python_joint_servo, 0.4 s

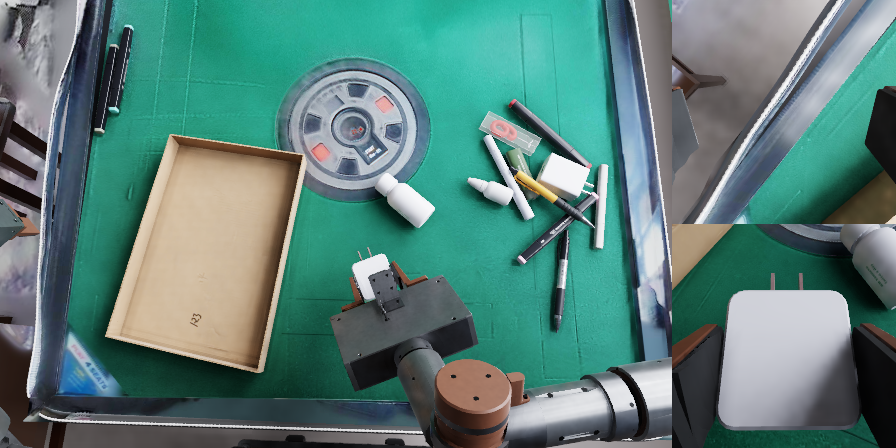R joints -30 82 7 -99 20 87 77, 425 -46 79, 62 24 -75, 38 -93 2, 49. L joints -115 -107 73 -118 24 120 -26, 460 451 92, 26 1 -96, 63 -76 17, 72. Camera 337 -16 758, 24 4 -97, 3 -100 -3
right.servo_j([-0.522, 1.433, 0.127, -1.734, 0.344, 1.512, 1.342])
right.gripper.move(0.049)
left.servo_j([-2.005, -1.869, 1.280, -2.068, 0.425, 2.096, -0.448])
left.gripper.move(0.072)

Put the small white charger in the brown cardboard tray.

right.servo_j([-0.552, 1.546, 0.251, -1.523, 0.382, 1.369, 1.045])
right.gripper.move(0.007)
left.servo_j([-1.999, -1.871, 1.280, -2.070, 0.424, 2.092, -0.448])
